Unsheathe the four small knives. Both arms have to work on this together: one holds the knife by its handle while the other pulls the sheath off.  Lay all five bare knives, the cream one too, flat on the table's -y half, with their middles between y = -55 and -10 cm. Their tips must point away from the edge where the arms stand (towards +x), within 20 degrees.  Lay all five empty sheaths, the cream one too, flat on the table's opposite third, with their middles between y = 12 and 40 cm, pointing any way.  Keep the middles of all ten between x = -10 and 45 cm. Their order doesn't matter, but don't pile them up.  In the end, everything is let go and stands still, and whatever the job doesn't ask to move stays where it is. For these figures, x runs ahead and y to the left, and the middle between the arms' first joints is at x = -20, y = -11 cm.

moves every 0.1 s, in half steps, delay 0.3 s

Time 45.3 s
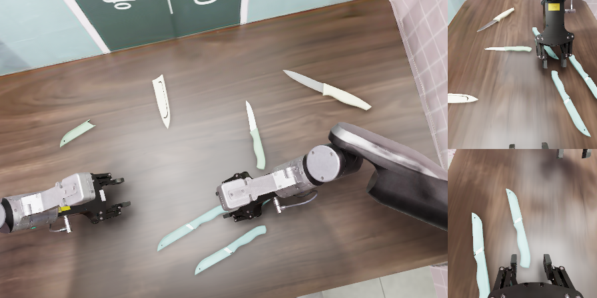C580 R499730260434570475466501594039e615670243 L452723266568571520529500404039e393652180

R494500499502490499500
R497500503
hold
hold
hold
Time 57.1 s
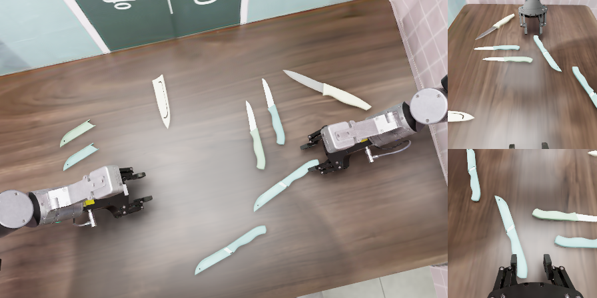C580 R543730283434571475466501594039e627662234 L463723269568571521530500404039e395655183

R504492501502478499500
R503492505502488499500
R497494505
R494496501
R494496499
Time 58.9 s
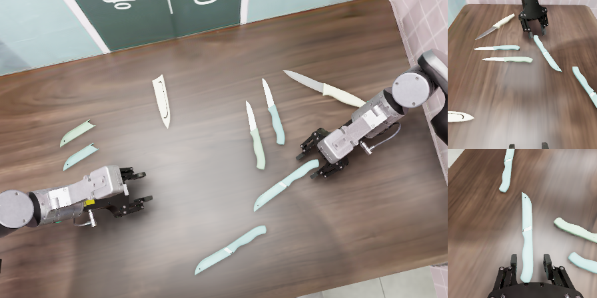C580 R541732279443571459442500581039e621660244 L463723269568571521530500404039e395655183

R498510501500500500463
R500506500500500500467
R502502500500500500480
R502502500500500498483
R502502500500500498484
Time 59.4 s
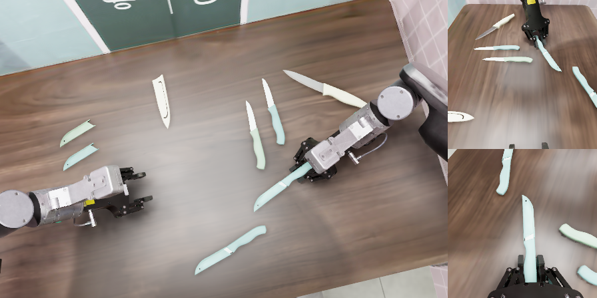C580 R537738276442571459442500581018e620660246 L463723269568571521530500404039e395655183

R502502499500500500483
R499482498
R496462499
R457452507500510500490
R420452510502518500490e494484515
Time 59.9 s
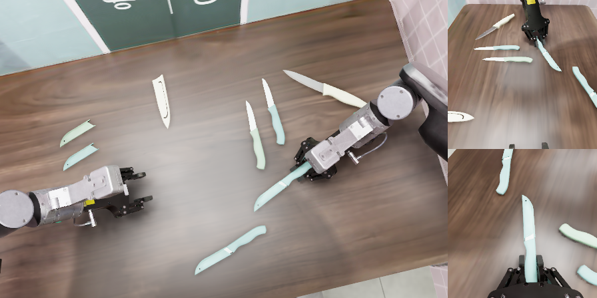C580 R537737276443571459442500581017e620660246 L463723269568571521530500404039e395655183

R390466505501522502490e480498524
R382482506502522500490
R385490502500520502490
R391488500500520502490
R412490500501516502490 L515498506
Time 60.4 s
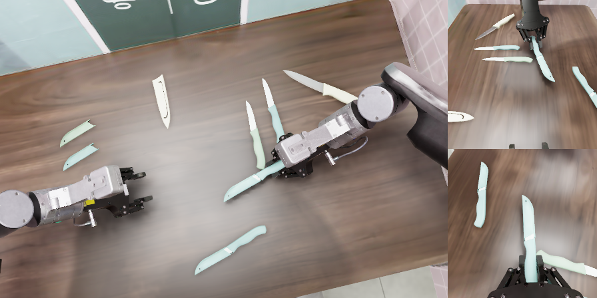C580 R521729278438571468455501589017e619658248 L463723269568571521530500404039e395655183

R424490499501512502490 L531498509
R447494500500510502490 L554502515
R460492497500506502490 L567506520
R480494499 L564514517
R490494500 L552522514
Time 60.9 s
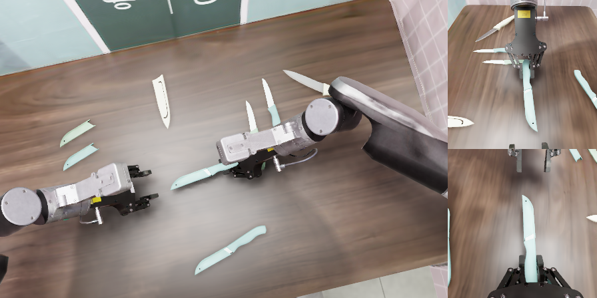C580 R499728279433571479469500595017e610664253 L467723271567571521530500405039e396657185

R498496501 L531528509
R498496501 L519526505
R498496501 L508516502
R498496501 L502506499
hold
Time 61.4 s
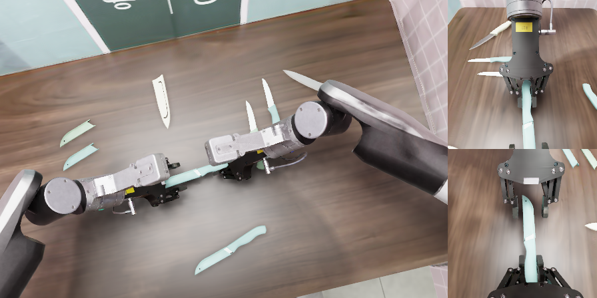C580 R495728278433571480471500596017e607665253 L479727274568571521530500404039e401664191

hold
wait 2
L499502498500500500460
L500502498500500500460
L500502500500500500474
L500500500500500500483
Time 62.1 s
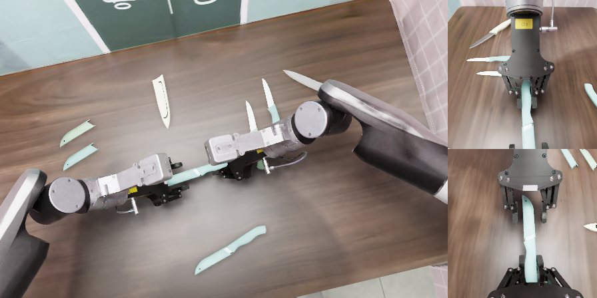C580 R495727279432571480471500596017e607665253 L480728274568570521530500404033e401665192

L500500500500500500483
L500500500500500500483
R506500501 L490500498
R513500505 L481500494
R527500508 L462502487
R536500512 L448502486
R538500515 L445500487
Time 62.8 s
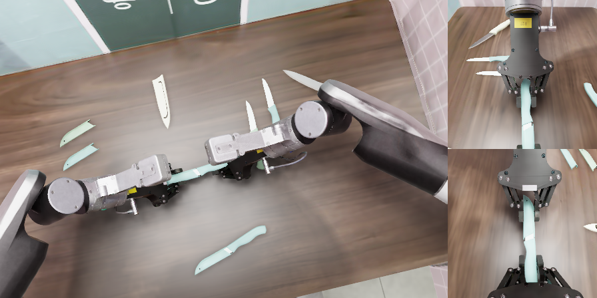C580 R495727279432571480471500596017e608665253 L479729274568570521529500404017e401664191

R534502512 L451500489
R521502507 L472498496
R512504503 L490496500
R506502501 L500494502
R504502501 L499494504
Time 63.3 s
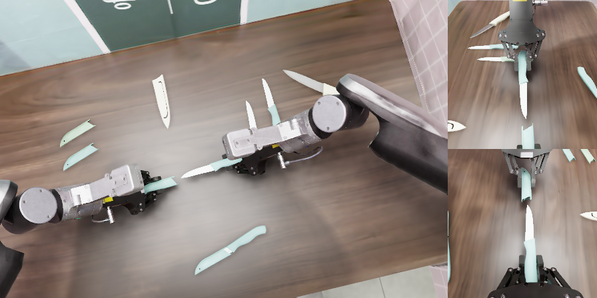C580 R502727281432571480471499596017e612663252 L468730270568571521529500404017e398660186

R504502501 L499494504
R504502501 L499494504
R504502501
hold
hold
hold
